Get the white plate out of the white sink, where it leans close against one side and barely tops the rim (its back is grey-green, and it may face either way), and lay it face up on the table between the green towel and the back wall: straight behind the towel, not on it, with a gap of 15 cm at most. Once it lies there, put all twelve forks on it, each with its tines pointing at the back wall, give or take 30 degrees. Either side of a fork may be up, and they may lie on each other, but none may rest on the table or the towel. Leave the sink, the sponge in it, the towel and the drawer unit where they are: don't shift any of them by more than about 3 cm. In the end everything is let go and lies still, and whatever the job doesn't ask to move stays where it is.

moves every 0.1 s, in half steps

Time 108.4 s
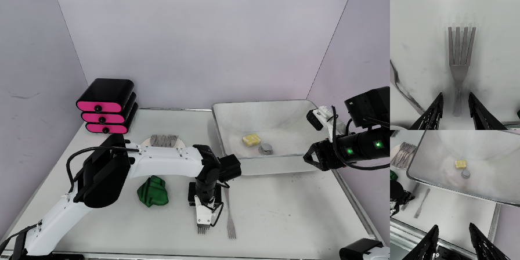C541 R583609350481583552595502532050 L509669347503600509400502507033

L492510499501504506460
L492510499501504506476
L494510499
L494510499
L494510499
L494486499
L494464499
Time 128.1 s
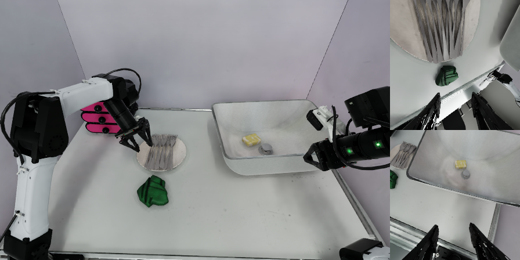C541 R583609350481583552595502532050 L459636382547584473587451501050

L474474490514506498500
L482488499512504498500
L487490506510504499500
L487488506510502499500
L487484508510502499500
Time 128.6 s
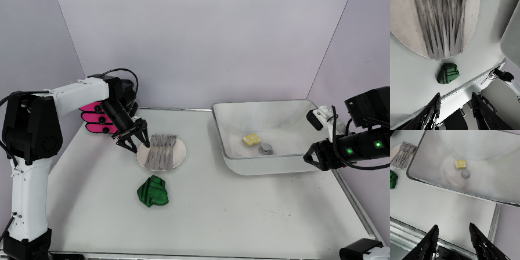C541 R583609350481583552595502532050 L458636380547584473587450499050

L487484508510502499500
L487484508510502499500
L487484508510502499500
L487482508510502499500
L487482508510502499500
L487484508510500499500
L487482508510500499500
L487484508510500499500
L487482506508500499500
L487482506508500499500
L487482506508500499500
L487482506508500499500
L487482506508500499500
L487482506508500499500
L487482506508500499500
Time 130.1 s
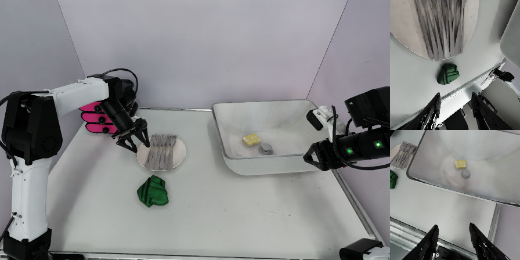C541 R583609350481583552595502532050 L458636380548584474587450498050

L488484504508502499500
L492488503506502501500
L496494501
hold
hold
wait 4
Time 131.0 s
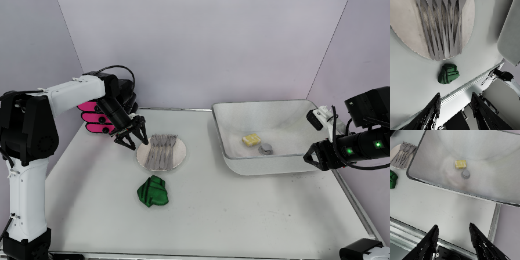C541 R583609350481583552595502532050 L456633381548584477586449496050

hold
hold
hold
hold
hold
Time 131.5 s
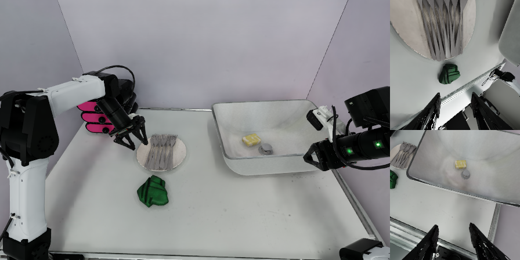C541 R583609350481583552595502532050 L456634381548585477587450496050

hold
hold
hold
hold
hold
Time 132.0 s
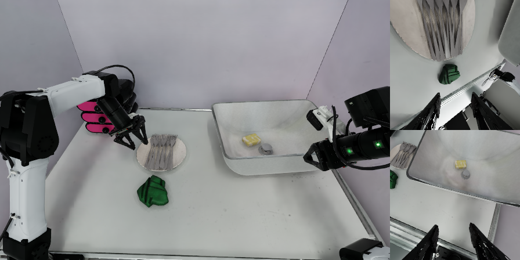C541 R583609350481583552595502532050 L456633381548585477587450496050

done
